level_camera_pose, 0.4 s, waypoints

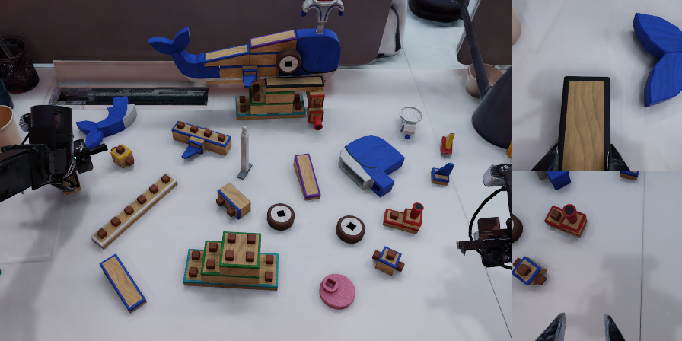R 341 542 332, -5 82 57, 100 0 9, 24. L -370 668 576, -31 71 63, 90 0 43, 31. Camera 707, 1 77 64, 100 -1 0
R585635333495582557600500509024 L407667394469571563590500543031

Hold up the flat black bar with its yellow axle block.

L414661394500571570600500499019
